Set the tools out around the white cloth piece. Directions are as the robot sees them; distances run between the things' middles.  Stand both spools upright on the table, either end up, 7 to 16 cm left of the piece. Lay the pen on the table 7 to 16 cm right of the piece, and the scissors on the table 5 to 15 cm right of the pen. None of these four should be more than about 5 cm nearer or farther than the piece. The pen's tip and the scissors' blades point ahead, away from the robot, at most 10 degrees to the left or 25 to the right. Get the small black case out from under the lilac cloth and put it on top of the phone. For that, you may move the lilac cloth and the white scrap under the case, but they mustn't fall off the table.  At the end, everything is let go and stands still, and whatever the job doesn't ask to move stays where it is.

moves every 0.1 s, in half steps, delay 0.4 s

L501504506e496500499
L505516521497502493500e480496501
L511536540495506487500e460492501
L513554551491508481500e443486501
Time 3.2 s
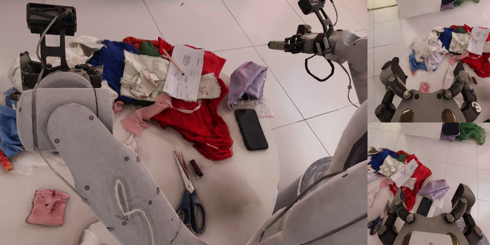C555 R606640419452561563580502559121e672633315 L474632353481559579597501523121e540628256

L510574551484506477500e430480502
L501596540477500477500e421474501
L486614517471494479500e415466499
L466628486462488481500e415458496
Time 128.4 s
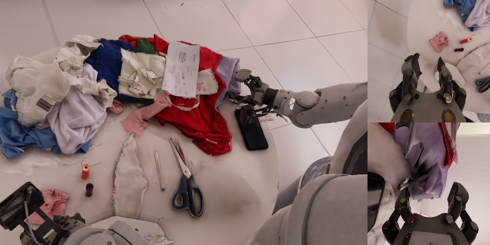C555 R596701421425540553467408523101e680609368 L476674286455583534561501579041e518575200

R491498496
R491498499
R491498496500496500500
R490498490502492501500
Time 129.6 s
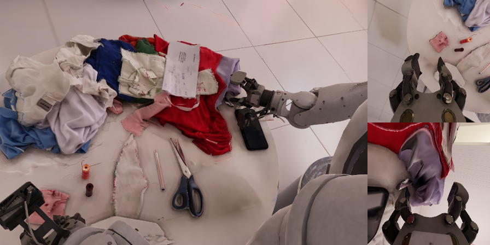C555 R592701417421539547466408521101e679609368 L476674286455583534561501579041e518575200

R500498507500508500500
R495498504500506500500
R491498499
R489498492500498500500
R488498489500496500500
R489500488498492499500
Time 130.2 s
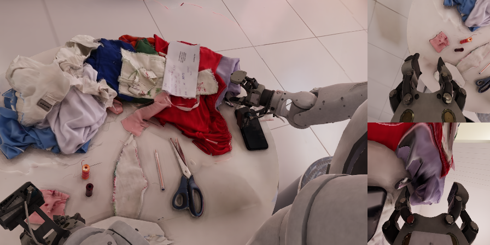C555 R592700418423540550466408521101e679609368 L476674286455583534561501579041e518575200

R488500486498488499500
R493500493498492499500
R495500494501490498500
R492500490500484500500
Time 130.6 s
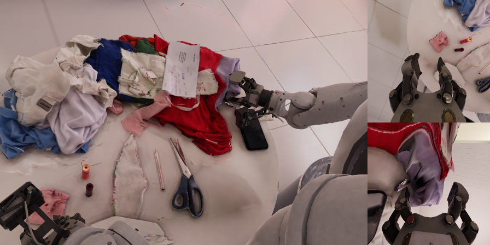C555 R590701416422540547465409521101e679609368 L476674286455583534561501579041e518575200

R495498494500488500500
R496498495500488500500
R494500488500484500500
R496500495500490500500
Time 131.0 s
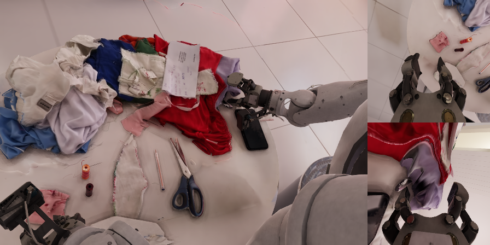C555 R589701414418541539463409518101e678608369 L476674286455583534561501579041e518575200

R493498495500490500500
R492498490500486500500
R493500495502490501500
hold
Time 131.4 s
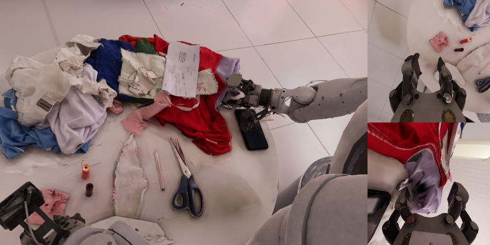C555 R588701412415541533461409515101e678608369 L476674286455583534561501579041e518575200

hold
hold
hold
hold
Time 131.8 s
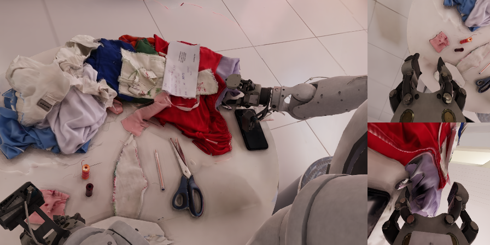C555 R587700411413541527461409512101e676608370 L476674286455583534561501579041e518575200

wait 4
R501500498
R501500496500500497500
R501500491
R501500491500500497500
R501500498
R501500506
R497500508
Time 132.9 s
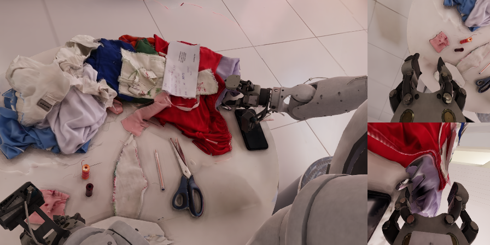C555 R587701410413542527460409512101e676608370 L476674286455583534561501579041e518575200

R491500509
R489498505
R491498499500494500500
R495500494500488497500
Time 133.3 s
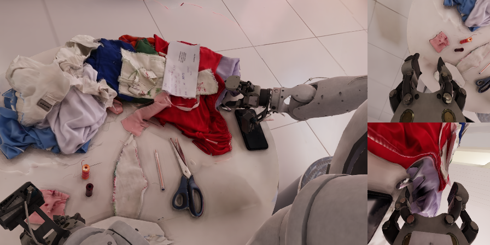C555 R587701410414543527459410512101e677608370 L476674286455583534561501579041e518575200

R496500492500486497500
R494500491501484498500
R495500489501482498500
R495500489502482497500
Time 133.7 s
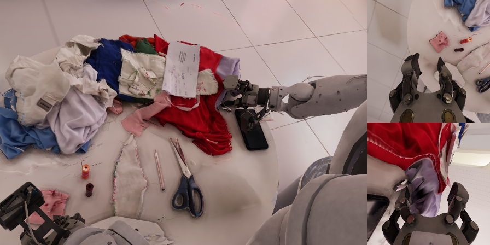C555 R585701409413543523459410511101e675608370 L476674286455583534561501579041e518575200

R498500489502484497500
R498500489501484498500
R499500487500482497500
R500500490501482498500
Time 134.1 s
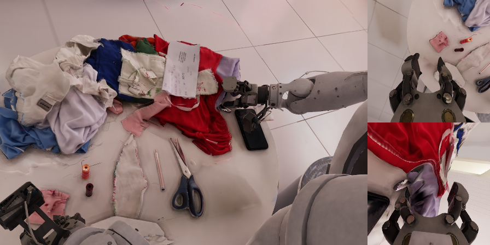C555 R584701407411544513456410506101e673608371 L476674286455583534561501579041e518575200

R500500490501484498500
R500502490501484498500
R497500493501490498500
hold
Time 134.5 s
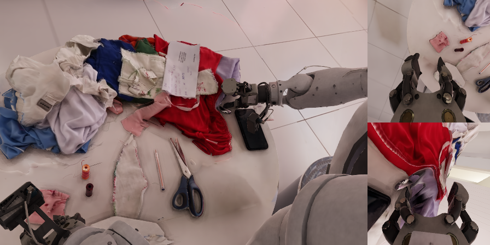C555 R584701404411545502455411501101e671607371 L476674286455583534561501579041e518575200

hold
hold
hold
R502500497501496498500
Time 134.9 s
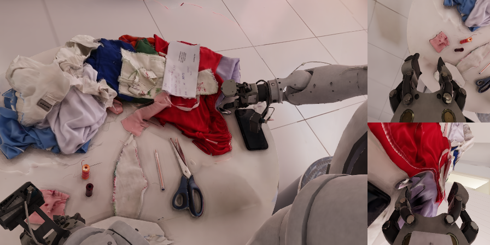C555 R584701403411546496455411498101e669608372 L476674286455583534561501579041e518575200

R503500492501492498500
R501500491498490499500
R501502491500490500500
R499500492500492500500
R500502490501490498500
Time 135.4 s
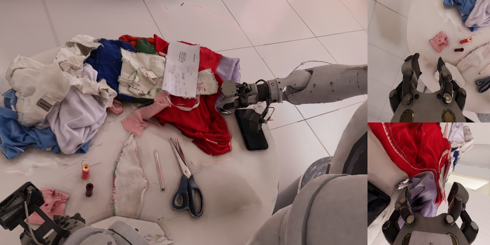C555 R584701402412546493454411496101e669608372 L476674286455583534561501579041e518575200

R500502490501490498500
R499500492501490498500
R500498500500494500500
R500494510
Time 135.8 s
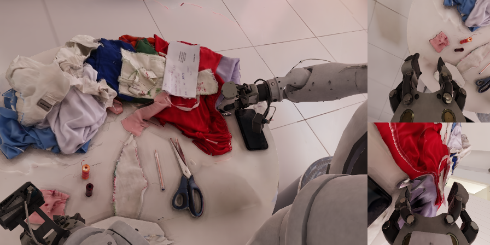C555 R584701399413547487454412493101e667608372 L476674286455583534561501579041e518575200

R499496512
R498498506
R498498503
hold
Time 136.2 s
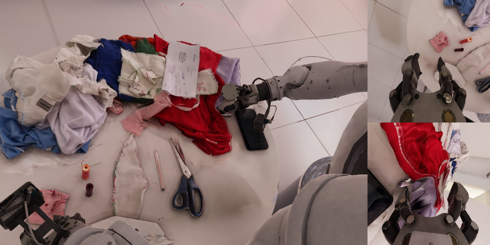C555 R585701399413547483454412491101e666608372 L476674286455583534561501579041e518575200

hold
R506490502495508497487
R515482503490516493487
R527476504487522491474
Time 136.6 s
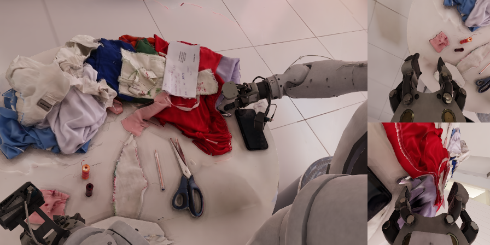C555 R585701400413547483454412491101e666607372 L476674286455583534561501579041e518575200

R534476504484528489481
R528480498484532489480
R523486494484532489489
R518492488481530489485
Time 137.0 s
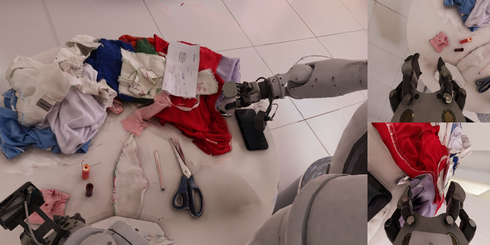C555 R586699400414550489449414501083e673604374 L476674286455583534561501579041e518575200

R517494490481530489490
R517492490482530490486
R515492489484530489491
R516494487484530489486
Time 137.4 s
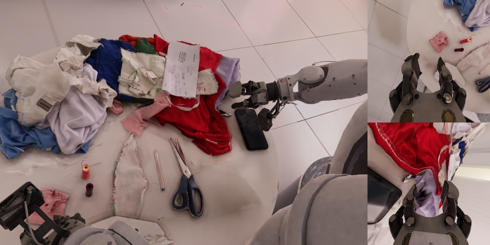C555 R590696400417556501445419521062e683598375 L476674286455583534561501579041e518575200

R515494486482530490491
R515498489481532489486
R515500489482532487491
R510500490482530487489
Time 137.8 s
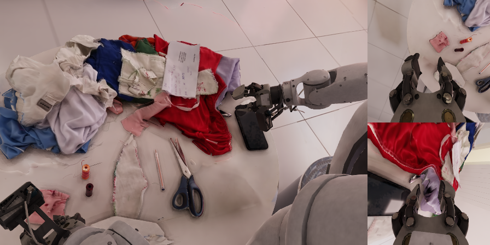C555 R594695398425565512446429545043e690595374 L476674286455583534561501579041e518575200

R507502490481530489493
R505504493482530490500e504512491
R505506493484530489500e501514491
R502508494481530489500
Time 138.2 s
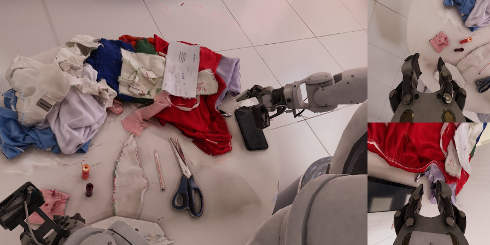C555 R596696396435573519453441566029e693594372 L476674286455583534561501579041e518575200

R497506493481530489500
R496506495482530490500
R495508494482530490500
R495510497484530489500
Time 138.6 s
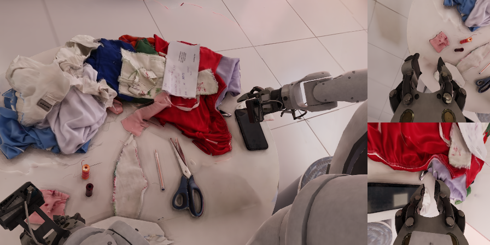C555 R598697396446581523465454582025e692595372 L476674286455583534561501579041e518575200

R496510499484530489500
R496510499482530490500
R496512499482530490500
R496514499484528489500
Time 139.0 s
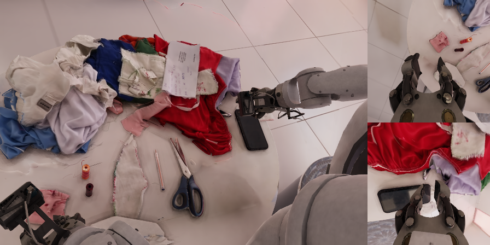C555 R598699396459588523482467593025e689598372 L476674286455583534561501579041e518575200

R496514499484528489500
R494516498487522491500
R493516500492514494500e480522491
R496518499493510495500e485520490
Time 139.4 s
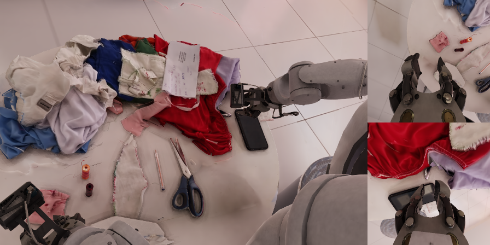C555 R598701396470593520499479598025e685601372 L476674286455583534561501579041e518575200

R497516498494508498500
R498514496495508497500
R498514499495508497500
R497514498497508498500
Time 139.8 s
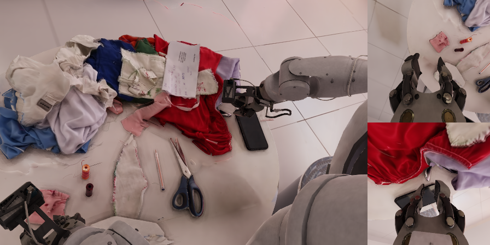C555 R597704396478596516512487598025e679604372 L476674286455583534561501579041e518575200

R498510499
R500504497
hold
hold
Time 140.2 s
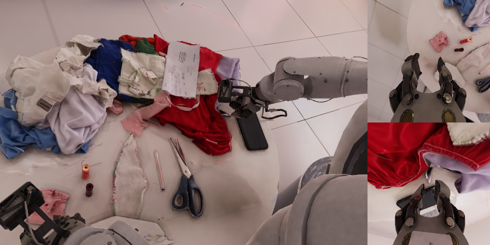C555 R597707396481597514518489598025e677606371 L476674286455583534561501579041e518575200

hold
R500506500497500500500
R497510500
R493512503496500499500
R490512500494500501500
R490508503
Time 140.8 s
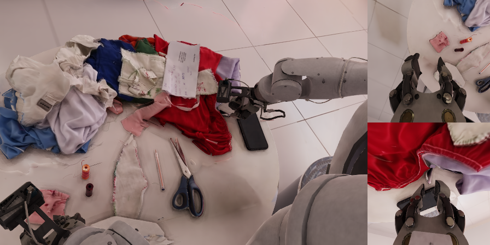C555 R597708396481597514518490598025e676607371 L476674286455583534561501579041e518575200

R493508503497500500500
R493510500
R493508503
R493506500
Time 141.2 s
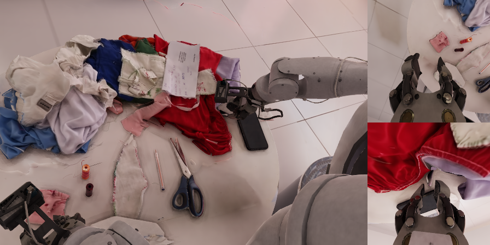C555 R595710396481598511518493598025e674608371 L476674286455583534561501579041e518575200

R494506501
R496506499
R498504499
hold
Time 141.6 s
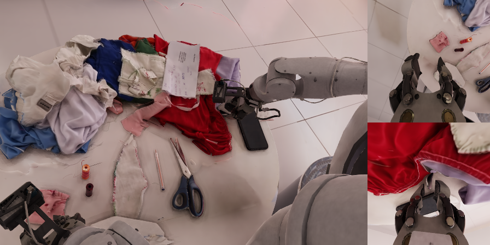C555 R594712397481598510518494598025e672608370 L476674286455583534561501579041e518575200

hold
hold
R498502499500500500495
R497502500500500500495
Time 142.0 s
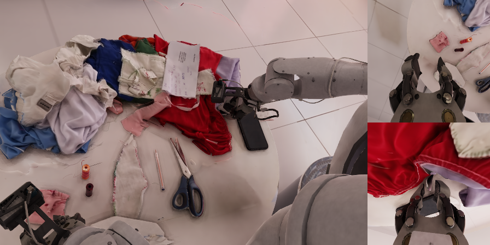C555 R594712397481598510518494598025e671609370 L476674286455583534561501579041e518575200

R497500500500500500492
R499500502500500500495
hold
hold
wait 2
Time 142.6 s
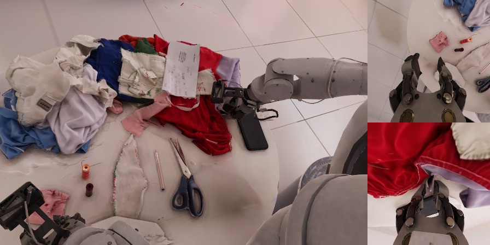C555 R594712397481598510518494598016e671609370 L476674286455583534561501579041e518575200

R499498502500500500494
R499498502500500500494
hold
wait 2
R500500500500500500490
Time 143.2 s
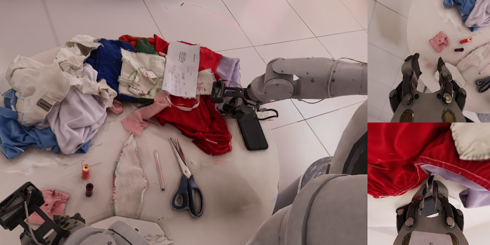C555 R593712397481598510518494598015e671609370 L476674286455583534561501579041e518575200

hold
hold
hold
hold
R501496498
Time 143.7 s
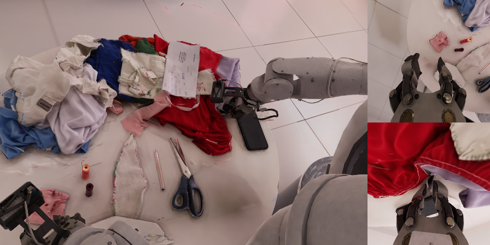C555 R594712397481598510518494598014e671609370 L476674286455583534561501579041e518575200

R503492500
R510480500
R517472500
R517472500
R517474500
R512484501
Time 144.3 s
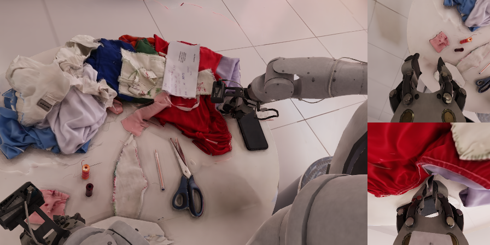C555 R594711396481598509518494598014e672608371 L476674286455583534561501579041e518575200

R506494502
hold
hold
hold
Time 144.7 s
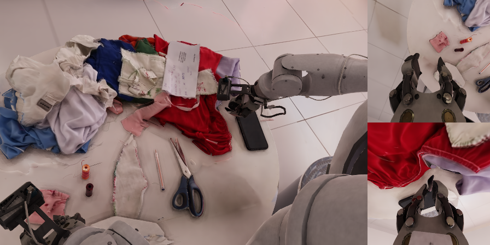C555 R597706396481598509518494598014e676606371 L476674286455583534561501579041e518575200

R515500493
R529500483
R551502472
R560502466
R554502472
R545506478
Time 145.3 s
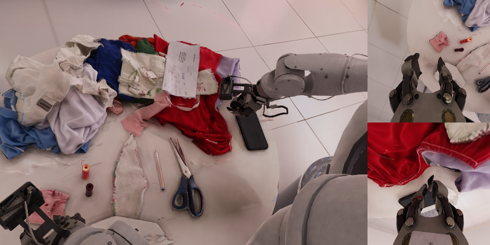C555 R599705395480598510519494598014e680605371 L476674286455583534561501579041e518575200

R538508480
R535508481
R528506485
R521506488
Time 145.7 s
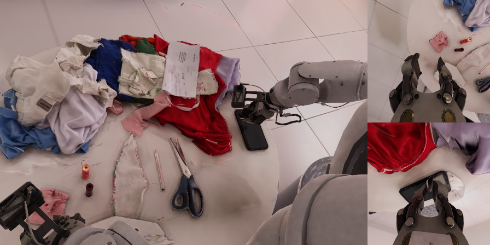C555 R608705390480598510518494598014e688603369 L476674286455583534561501579041e518575200

R516508491
R513512492
R510512492
R512514494
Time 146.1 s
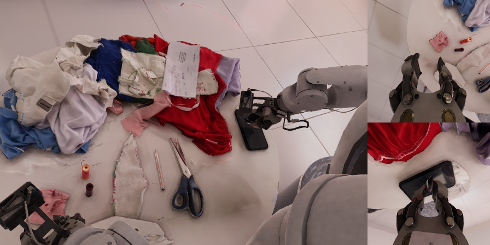C555 R614707387480598510519494598014e692602368 L476674286455583534561501579041e518575200

R510510497
R506508499
R503508500
R501508498
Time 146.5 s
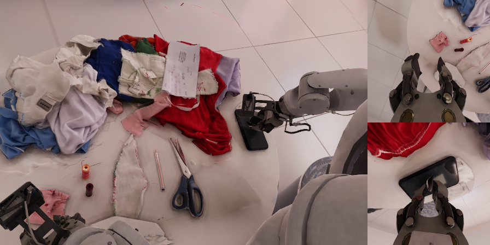C555 R615708386480598509518494598014e693602367 L476674286455583534561501579041e518575200

R500504497
hold
hold
R500502497500498500514
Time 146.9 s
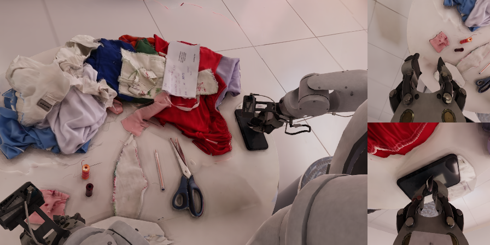C555 R616709386481598510519494598014e693602367 L476674286455583534561501579041e518575200

R500502497500500500507
hold
hold
hold
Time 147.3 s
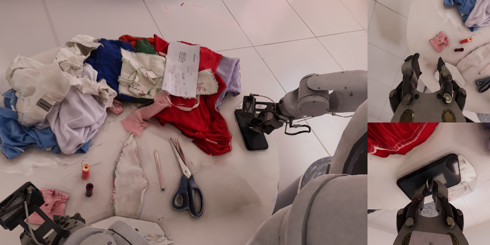C555 R616710386481598510518494598015e693602367 L476674286455583534561501579041e518575200

hold
hold
R500500500499500502513
R500500500499500502513
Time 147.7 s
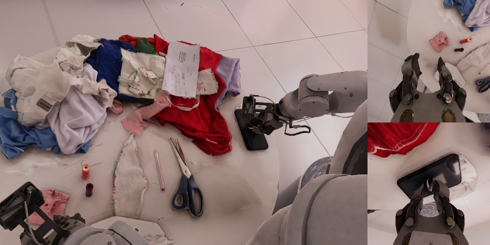C555 R616710385481598510518494598021e693602367 L476674286455583534561501579041e518575200

R503500502500500500509
hold
hold
hold
hold
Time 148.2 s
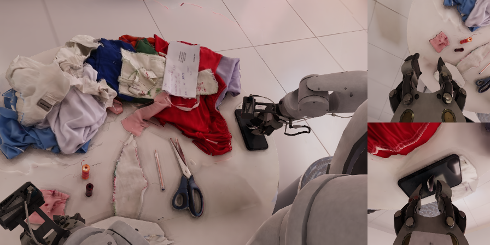C555 R616710385480598509518494598033e693602367 L476674286455583534561501579041e518575200

R503486500
R506472499
R518446503500504503500
R530428506500508507500
R549416520501518513500
R564414530502526518500
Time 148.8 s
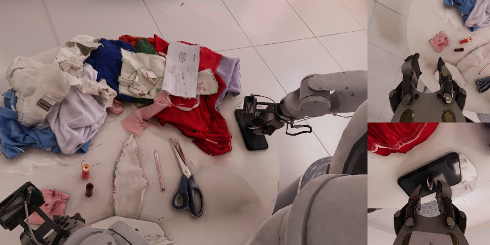C555 R617708385480598509518494598033e696600366 L476674286455583534561501579041e518575200

R577414537503528519500
R582414536502528518500
R568432528501524516500
R553450522502518511500
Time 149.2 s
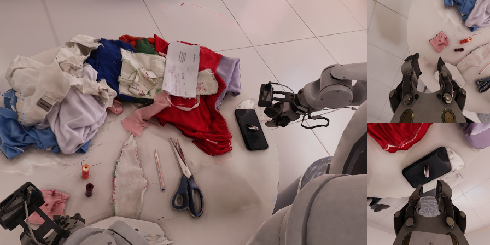C555 R624692388472595512530497595033e707589363 L476674286455583534561501579041e518575200

R527476507499508504500
R510490502
hold
hold
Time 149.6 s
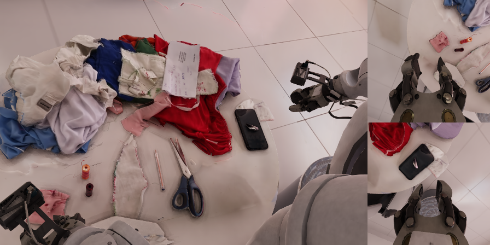C555 R637678394463591518545501589033e718575357 L476674286455583534561501579041e518575200

hold
hold
hold
hold
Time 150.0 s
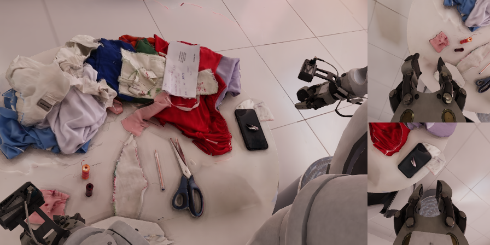C555 R638677394464591518546501589033e720572356 L476674286455583534561501579041e518575200

hold
hold
hold
hold
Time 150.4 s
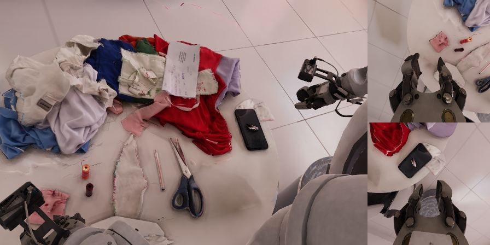C555 R638677394463591518546501589033e720572356 L476674286455583534561501579041e518575200

hold
hold
hold
hold
